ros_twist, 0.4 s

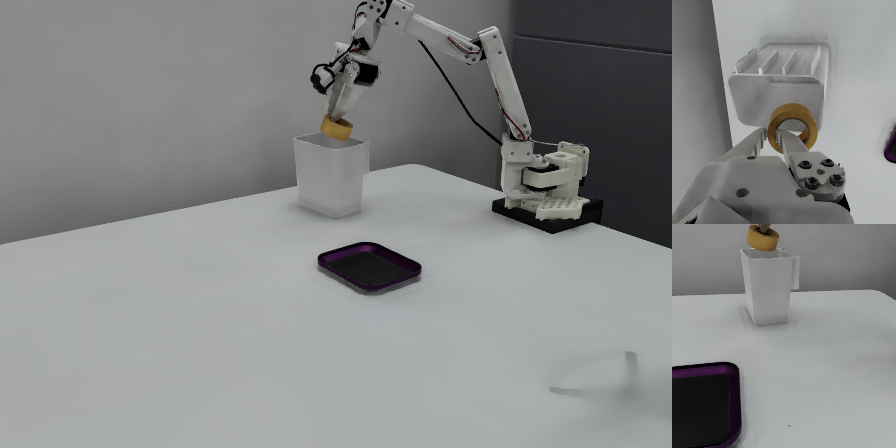R 209 -176 139, 26 -24 -93, -7 96 -27, 8. Camera 738 603 340, -52 -77 -35, -83 56 0

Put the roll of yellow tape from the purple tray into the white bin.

twist: {linear: {x: -0.002, y: -0.026, z: -0.120}, angular: {x: 0.18, y: 0.30, z: 0.11}}
gripper: {position: 0.000}
